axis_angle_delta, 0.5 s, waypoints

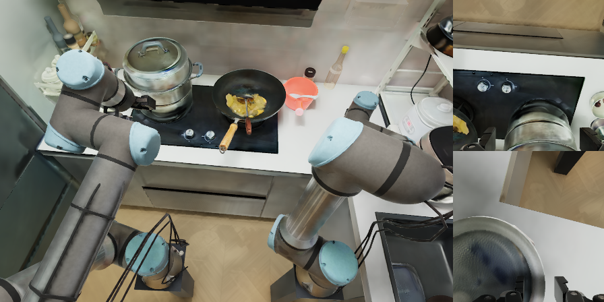R 486 -406 78, 0 0 -100, -20 98 0, 35. L 373 343 424, 47 1 -88, -2 100 -1, 87. Camera -162 49 1031, 55 1 -84, 4 -100 1

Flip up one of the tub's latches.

right position: -1.5 -0.2 2.1; rotation: -0.13 -0.72 -0.68 12.7; gripper: 4.0
left gripper: 8.7
